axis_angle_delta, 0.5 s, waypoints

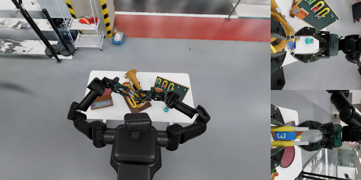R 400 39 286, 14 96 -24, 99 -14 0, 46. L 404 76 299, -13 -82 -56, -99 15 0, 28. Camera -147 -10 1415, 47 3 -88, 5 -100 -1

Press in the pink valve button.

right position: 0.0 0.0 0.0; gripper: 3.2
left position: 0.1 0.1 0.0; gripper: 3.3
